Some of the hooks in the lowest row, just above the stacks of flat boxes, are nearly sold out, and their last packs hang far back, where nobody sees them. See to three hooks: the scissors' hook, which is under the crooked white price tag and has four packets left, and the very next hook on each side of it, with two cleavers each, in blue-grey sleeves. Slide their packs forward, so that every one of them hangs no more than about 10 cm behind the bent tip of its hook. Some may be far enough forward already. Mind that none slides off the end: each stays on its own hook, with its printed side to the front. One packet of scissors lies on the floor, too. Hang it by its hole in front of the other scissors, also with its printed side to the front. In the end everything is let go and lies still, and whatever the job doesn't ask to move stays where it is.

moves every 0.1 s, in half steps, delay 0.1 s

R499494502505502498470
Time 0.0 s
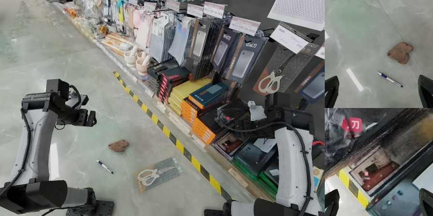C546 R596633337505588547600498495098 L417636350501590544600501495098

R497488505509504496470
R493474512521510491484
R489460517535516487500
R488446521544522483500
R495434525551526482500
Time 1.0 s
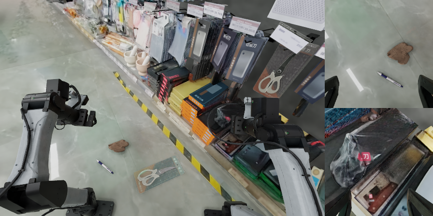C546 R589622342523566571597487480069 L417636350501590544600501495098

R510416531562536482500
R512414527562538482500
R512410525564536483500
R510408524563536485500
R510406519565536485500
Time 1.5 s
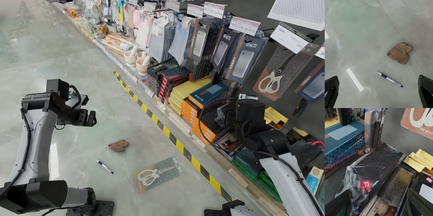C546 R586613348540540583592483464069 L417636350501590544600501495098

R509404516565536485500
R508404514563534485500
R507402508563534485500
R505402507563534485500
R500408509561532485500
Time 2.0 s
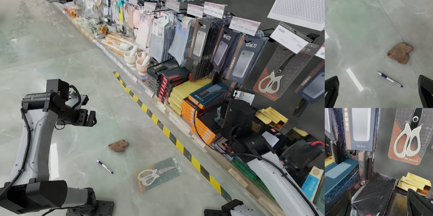C546 R585602353555507583583489446069 L417636350501590544600501495098

R498414508559532484500
R501430498544524490500
R508446486531516497500
R510458478520508502500
R506474481512504502500
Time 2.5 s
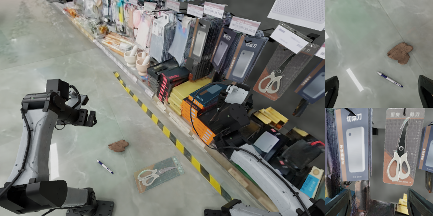C546 R584592357566482573574497433069 L417636350501590544600501495098

R502488488504502500500
R500492491
R498496495
R497498496
hold
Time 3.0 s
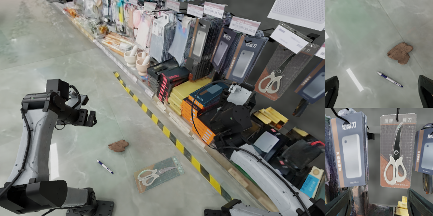C546 R584590355567480571573500432069 L417636350501590544600501495098

hold
hold
hold
hold
hold
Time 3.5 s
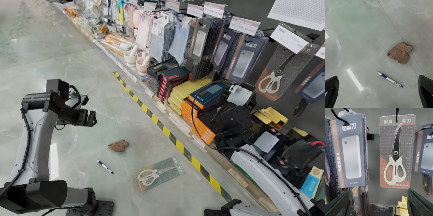C546 R584589355567480572573501432069 L417636350501590544600501495098

hold
R510506503500494500530
R518510505500490500530
R543518510498476499515
R561526518498462499500
R568536526496450498500
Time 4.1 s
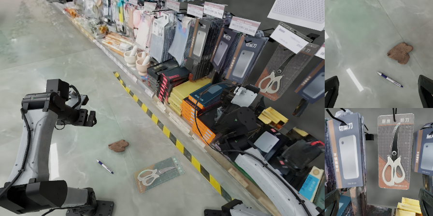C546 R590590353565479573575501434098 L417636350501590544600501495098

R556546535495438502500
R520544543492444502500
R513548546489440503500
R520546543491436504500
R523534529495450504500
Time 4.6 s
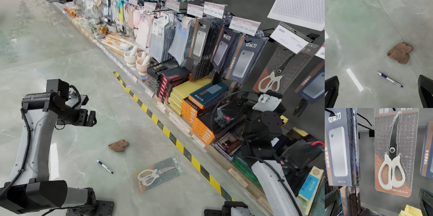C546 R605595355547479586588499452098 L417636350501590544600501495098

R525528525497446505500
R521524532500438504500
R529522527500450504500
R532512533502450505500
R527494538505448503500
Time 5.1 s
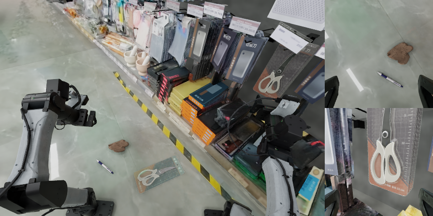C546 R618603358528485595596500472098 L417636350501590544600501495098

R541478534509454500500
R550454534511460497500
R540434531515462493500
R537430527515466493500
R524446515513476493500
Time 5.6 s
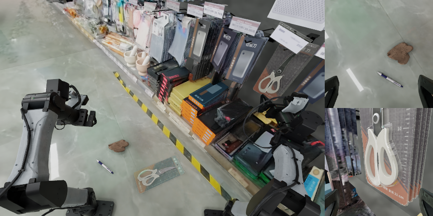C546 R629605367507488599600503493098 L417636350501590544600501495098

R520458513510480494500
R523462513509484496500
R531460515507486495500
R534466512506490497500
R527470508506490497500
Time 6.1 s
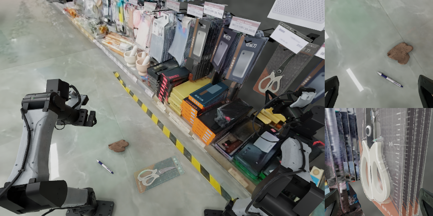C546 R633602370497486599600502504098 L417636350501590544600501495098

R526474507506492497500
R528476506505492498500
R528476506505494498500
R530474507506494497500
R525476505506496497500
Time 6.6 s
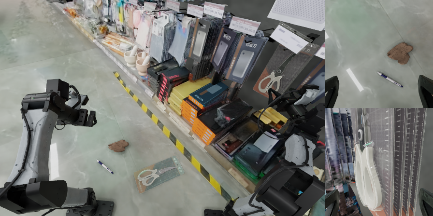C546 R636601372492485599600503508098 L417636350501590544600501495098

R521478500506498497500
R517480498
R517480498
R517480498
R517482498
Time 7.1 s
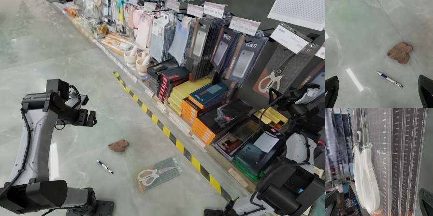C546 R637600373490485598599502510098 L417636350501590544600501495098

R515484497
R510492499
R504496500
hold
hold
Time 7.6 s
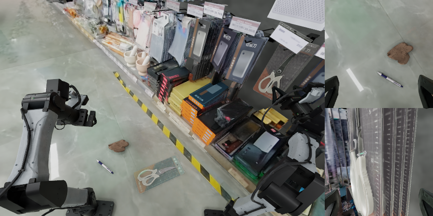C546 R639598373490483598599501510098 L417636350501590544600501495098

hold
R500500509
R499498518
R498496538
R495496554
R491498570
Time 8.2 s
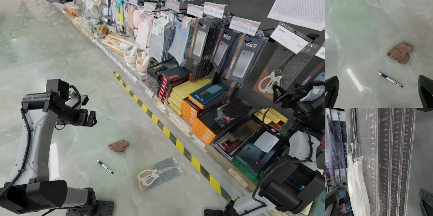C546 R640596375489481598599499511098 L417636350501590544600501495098

R491502579495504504500
R492508564493498505500
R490512547493490505500
R486516517491478504500
R472518496491466504500
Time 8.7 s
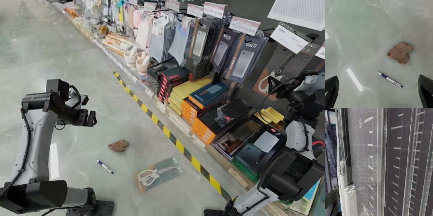C546 R638593385484480597599498516098 L417636350501590544600501495098

R474518490491470504500
R474512481494468503500
R478506479496468503500
R478504479499468502500
R481504485499476502500
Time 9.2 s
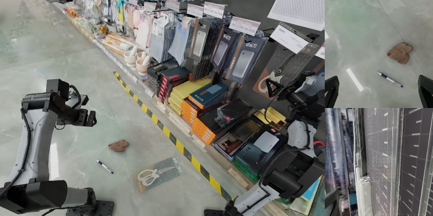C546 R633595384466483593594500534098 L417636350501590544600501495098

R483504486499478502500
R484502484497480501500
R486500483498478499500
R487502482497478501500
R490504485499482502500
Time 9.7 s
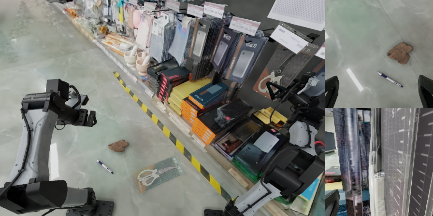C546 R631595381454483587588500547098 L417636350501590544600501495098

R491504491498488504500
R493502496498492504500
R496502500
hold
R501504503
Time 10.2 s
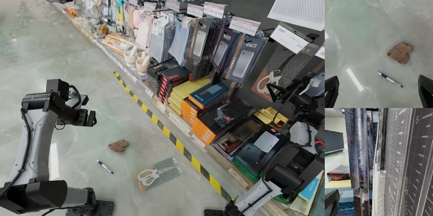C546 R629595379448483583585500553098 L417636350501590544600501495098

R503504504
R503504504
R503504504
R503504504
R503504504
R503504504
R502502501
R506502506499502502460
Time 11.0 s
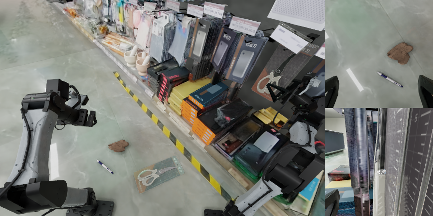C546 R630595379447483583585500553098 L417636350501590544600501495098

R513500509499502502460
R516502513498500499463
R519502515497500501483
R513500509498500499490
R505500503498498499495
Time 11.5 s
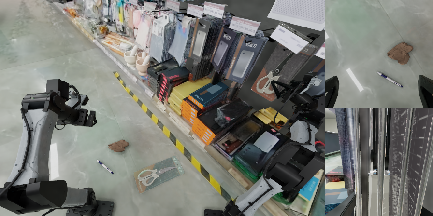C546 R632595381449482584585501553047 L417636350501590544600501495098

R503492499
R501484498
R494484494498500499506
R488484489
R475482479
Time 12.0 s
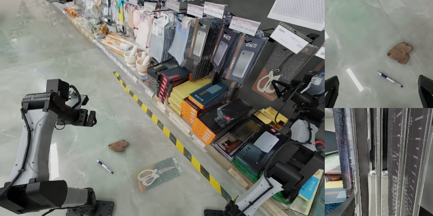C546 R633595382448483583585501553045 L417636350501590544600501495098

R460478469
R443476455
R431474446
R428474444504498493500
R428476449506496489500
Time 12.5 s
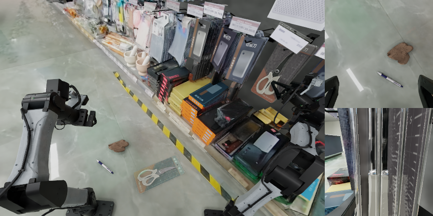C546 R630594378451482585586507551045 L417636350501590544600501495098

R431476455507496488500
R441478466508496486500
R442478468508496486500
R444478469508496486500
R440478467508494486500
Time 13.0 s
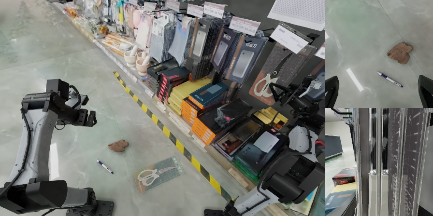C546 R625593373452482586586508550045 L417636350501590544600501495098

R440478467508494486500
R442478468508494486500
R442478468508494486500
R442478468508494486500
R447478471508494486500
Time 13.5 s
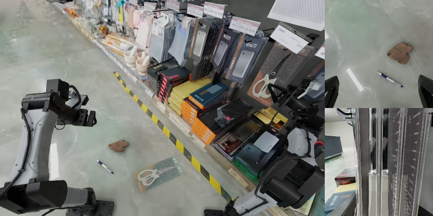C546 R622593371452482586586508550045 L417636350501590544600501495098

R450480475508494486500
R455480478508494486500
R455480478508494486500
R455480478508494486500
R455480478508494486500
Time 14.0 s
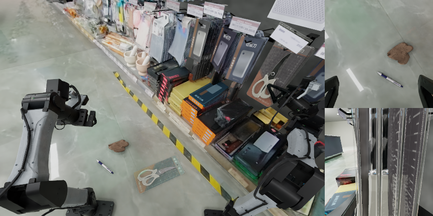C546 R621593371452483586586508550045 L417636350501590544600501495098

R459480480508494486500
R470482484507494488500
R485484490508498490500
R497486494507502495500
R500486496506504497500
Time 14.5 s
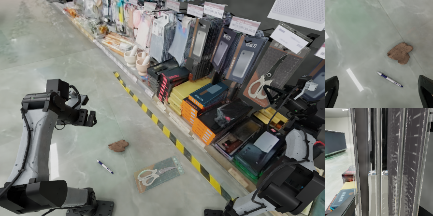C546 R615592368448485584584504554045 L417636350501590544600501495098

R502486496505504498500
R502486496505504498500
R503488499504504500500
R503488499504504500500
R503488499504504500540 L511506497500504500480
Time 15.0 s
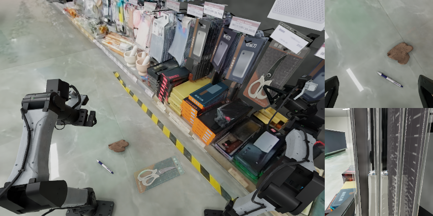C546 R615592368447485584584503554045 L417636350501590544600501495098

R503488499504504500540 L521514491501508498480
R511498492502506501535 L542528482504516497489
R530524496492506510514 L564532476508524498500
R538542502486506513508 L562518479513524498500
R552554485482510515500 L564516483516526495500
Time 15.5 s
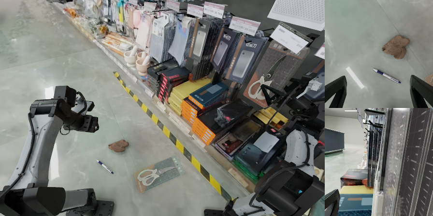C546 R612585364448480583585491551098 L423643346505591541599501487079

R568560467481518517500 L567522486515526493500
R572560460481520517500 L568526485513528493500
R565558465483524518500 L572524485514528492500
R556560473483528518500 L574524486515528493500
R555564482483530518500 L570524484514526492500
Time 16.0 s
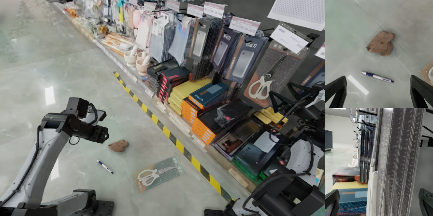C546 R618587355459479589591490540098 L435651341513590542595500470079

R556566494482534520500 L572524485513526489500
R561574506480538523500 L572526485513524489500
R563582514477538526500 L569524486513522489500
R565586515476540528500 L572524485513522489500
R563586514477542526500 L574524486514522487500
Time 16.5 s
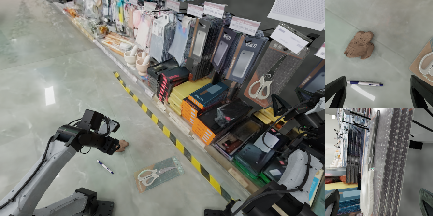C546 R620587350477477595597487520098 L448660335523588541587500451079

R559588514477538526500 L569522487511520488500
R557590513478538524500 L569524487511520488500
R551590514478538524500 L570524488513520489500
R549590515478536524500 L569524487513520489500
R548588513479538522500 L569522487513520489500
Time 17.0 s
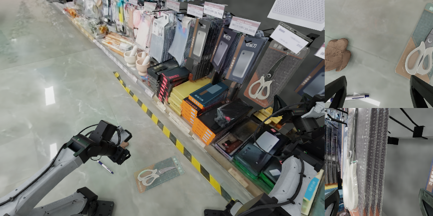C546 R624589348502476597599489495098 L461669330534587537576498435079

R549590511479540522500 L571522491514518487500
R547592510479536522500 L567520491514518487500
R547592510480538521500 L568524492513518489500
R547592510478540520500 L573526492513518489500
R544590511478536520500 L570526493512518491500
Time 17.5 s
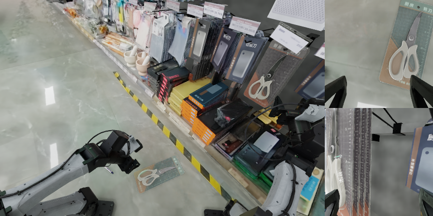C546 R627592346525475593596492472098 L474676324543584532563497423079

R545588509479538518500 L573530492512518491500
R544588508480538516500 L571526496513518489500
R541590509478536515500 L569524495511516488500
R537584511478526515500 L552512501510510490500
R534580512478524515500 L546506503510508490500
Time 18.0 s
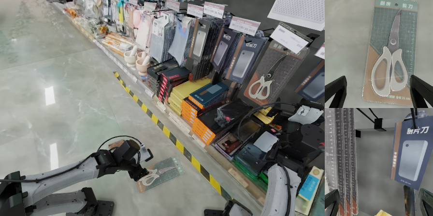C546 R630595344546475585587494451098 L485685320550583527550498414079

R531580515478520515500 L544504503510508490500
R525582516478516515500 L541510500508508493500
R524580518479514514500 L535510499507508495500
R522578519479510514500 L530506500508506493500
R518574521479506514500 L527504501507506495500
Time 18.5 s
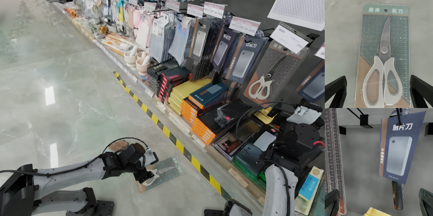C546 R633597343558476578580495440098 L492688318554581525545498411079

R516570520480506512500 L525504500507506495500
R514570521480504512500 L525504500506506497500
R513570523480504512500 L523504499507506495500
R513570523480502512500 L521504500506506497500
R512568525481500510500 L515502501506504497500
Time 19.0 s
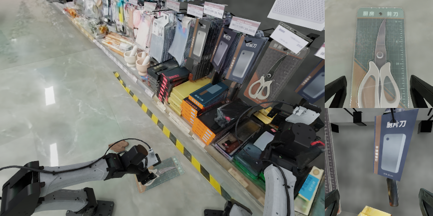C546 R634598342563477574576496435098 L495689317555580524542499409079

R511568526481496510500 L512498502506504497500
R508564527481494510500 L510496503506502497500
R506560526481494510500 L508498502
R506556526482494508500 L506498501
R505550523485494507500 L505500503
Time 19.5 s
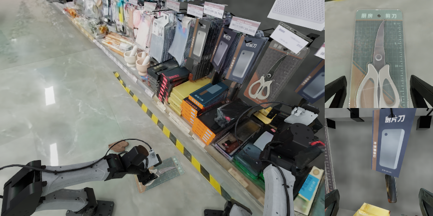C546 R635601342565480574575495434098 L496689317557579524541499409079

R504538518488496505500 L503500504
R499518511494496503500
R498500504
R497494501
R498492499
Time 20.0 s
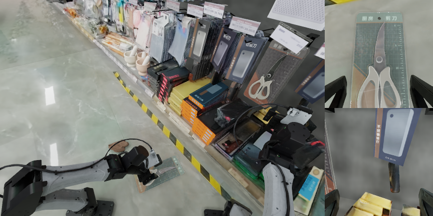C546 R635607345564488576576493435098 L497689318557578526541501409079

R500490500
R501490498
R501490498
R501490498
R501490498
R501490498
R501490498
R498490499
R498492499
R499492497
R501492498
R501492498
R500494500
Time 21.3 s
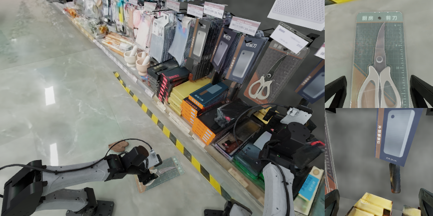C546 R635607345563487576576493436098 L496689318557578526541501409079

hold
hold
hold
R512506507500504500462 L503504499
R523512513498506499462 L506510501
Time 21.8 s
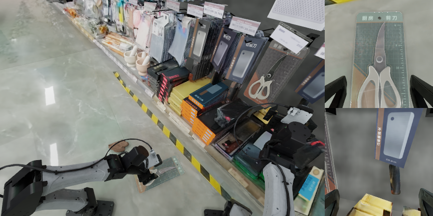C546 R635606345563487576576493436089 L496689318557578526541501409079

R546520525497512496480 L511520504498502499500
R560518533499518493500 L517526507
R561508526501520489500 L520520509
R568500521505524487500 L523516508
R575492518506526485500 L526514510504502493500
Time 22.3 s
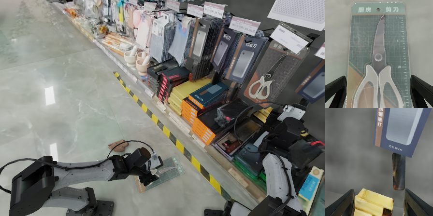C546 R643616353566494575574490433061 L497695318555580524540500408079

R575488518507526483500 L526514507503502495500
R577492522506526485500 L523518508501502494500
R576492523505524487500 L520518509501502494500
R564484517507520488500 L517514507504502493500
R566484518507518488500 L515514506504500493500
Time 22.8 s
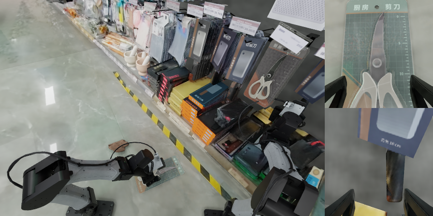C546 R656620362574492567566486426061 L500701319555580524539500408079

R566484518506514489500 L515514506504500493500
R555484512505512491500 L515510506501500494500
R549488511504510493500 L511508506501500494500
R543488512504508493500 L511506506503500495500
R544486515504506493500 L509508505
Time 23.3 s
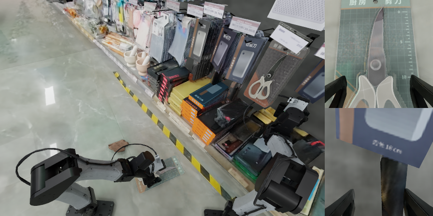C546 R666620367577490563562485423061 L501705319556580524539500408079

R535494508503506495500 L507506504
R529496505502504496500 L507504504
R526494507 L507502504
R527494508 L507504504
R526498507 L505504503
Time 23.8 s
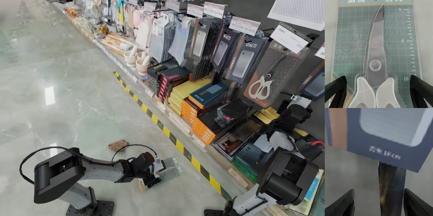C546 R671619370578488561560486421061 L501706319556579524539501408078

R524502506 L504506502
R524502506 L502510501
R525504509 L500512500
R519506506 L498512499
R514506503 L495512497
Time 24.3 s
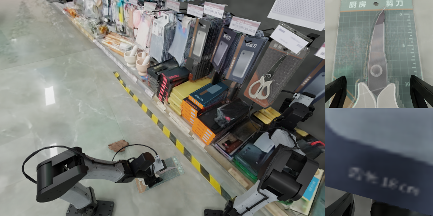C546 R674618372579487560559486420061 L503706320558577525539501408078

R509506500 L493512496
R509506500 L493512496
R509506500 L493512496
R509506500 L493512496
R507506499 L491510495
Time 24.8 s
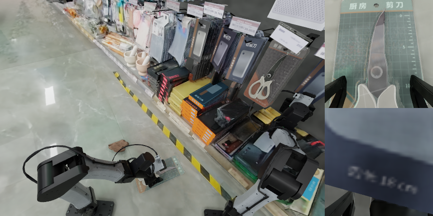C546 R675618372579487560559486420061 L503706320559577526539501408078

R504502500 L491510495
L491510495
L491510495
L491510495
L491510495
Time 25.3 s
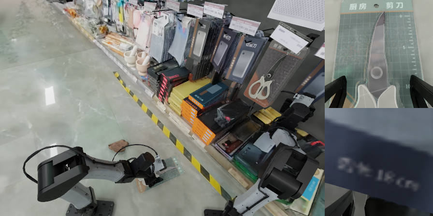C546 R676619372579488561559485421061 L503706320559577526539501408078

L491510495
R499498493501500498460 L489510496496500503471
R500498488501500498460 L485510494496500503471
R499500486500500500460 L485510494496500503485
R495502484500500500473 L488508493497500505495
R495492484500500500474 L488498493497500505500
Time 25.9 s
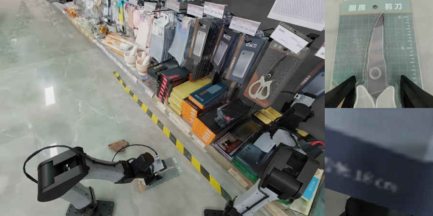C546 R676618372578487561559484421027 L503706320560576526539501408055

R494484485502502501474 L488488493497500505500
R487480482 L489460496495498504506
R481478476 L490432497
R466472466 L503404506501500494500
R452468455 L524380518508500482500
